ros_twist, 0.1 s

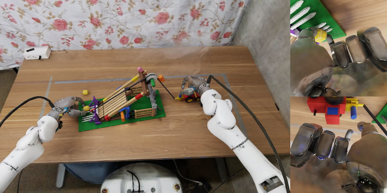R 607 -228 98, 22 32 -92, -89 45 -6, 17, tips -42 -151 237, -39 -175 237, -19 -148 138, 2 -149 134, 22 -157 126. L 565 276 23, 12 -34 -93, 93 38 -1, 24, tips -71 152 225, -71 186 226, -35 155 127, -17 158 124, 2 165 116. Camera 33 -8 896, 56 -3 -83, -6 -100 0

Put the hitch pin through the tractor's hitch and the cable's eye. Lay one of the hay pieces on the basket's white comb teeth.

right_twist: {linear: {x: 0.004, y: 0.002, z: 0.000}, angular: {x: 0.00, y: 0.00, z: 0.00}}
right_gripper: {position: 0.019}
right_thumb: {thumb_x: 0.000, thumb_y: 0.000, thumb_z: 0.000}
right_index: {index_x: 0.000, index_y: 0.000, index_z: 0.000}
right_middle: {middle_x: 0.000, middle_y: 0.000, middle_z: 0.000}
right_ring: {ring_x: 0.000, ring_y: 0.000, ring_z: 0.000}
right_little: {little_x: 0.000, little_y: 0.000, little_z: 0.000}
left_twist: {linear: {x: 0.000, y: 0.000, z: 0.000}, angular: {x: 0.00, y: 0.00, z: 0.00}}
left_gripper: {position: 0.000}
left_thumb: {thumb_x: 0.000, thumb_y: 0.000, thumb_z: 0.000}
left_index: {index_x: 0.000, index_y: 0.000, index_z: 0.000}
left_middle: {middle_x: 0.000, middle_y: 0.000, middle_z: 0.000}
left_ring: {ring_x: 0.000, ring_y: 0.000, ring_z: 0.000}
left_little: {little_x: 0.000, little_y: 0.000, little_z: 0.000}
